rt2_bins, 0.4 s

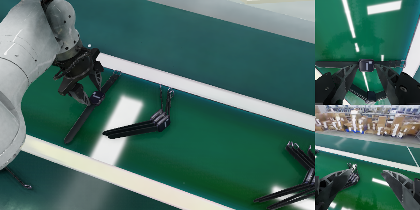R 466 -296 153, 80 22 -56, 26 -96 -1, 79. L 515 349 23, -3 -28 -96, 99 -13 0, 42. Camera 96 15 784, 50 19 -85, 36 -93 0

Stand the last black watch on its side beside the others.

0 128 128 128 128 128 128 0 126 110 127 109 131 134 131
